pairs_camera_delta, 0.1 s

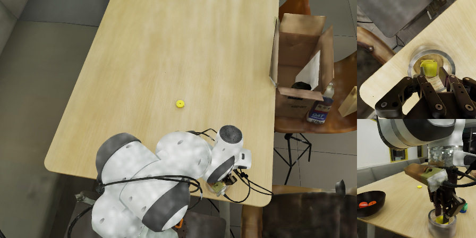R 154 221 1328, -1 52 86, -62 -67 40, 35. Camera 1297, 0 -52 -85

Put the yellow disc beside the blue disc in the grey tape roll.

position x=-5 y=-40 z=-31 rotation rx=-0.6 ry=-0.9 rz=-2.1 grip=+1
